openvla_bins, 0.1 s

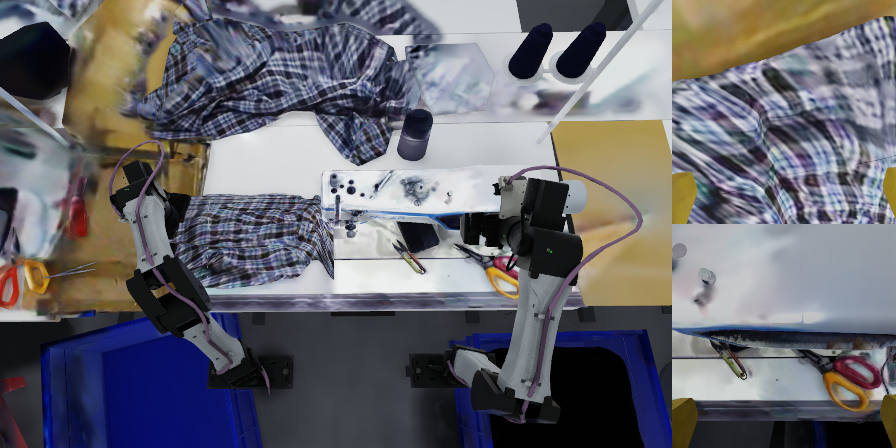R 318 -1 865, 0 -17 99, 100 -2 0, 94. L -402 11 1095, -6 28 96, 16 -94 29, 94. Camera 1140, -2 -32 -95

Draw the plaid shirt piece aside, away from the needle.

128 128 128 128 128 128 255 126 128 130 127 127 124 255
